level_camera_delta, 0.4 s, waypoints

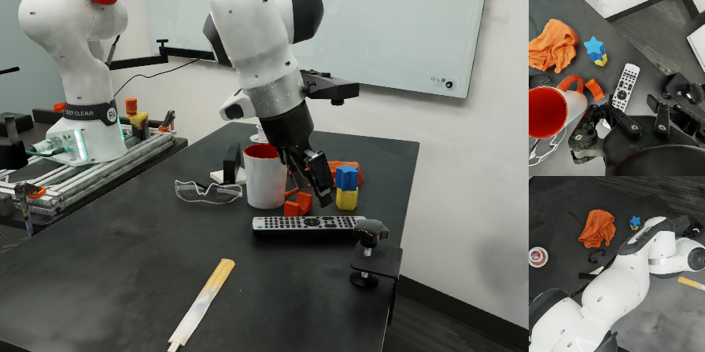R 84 303 656, 36 92 14, 38 -1 -92, 76. Camera 387, 0 38 92, 100 0 0

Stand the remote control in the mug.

R409525508504540487499
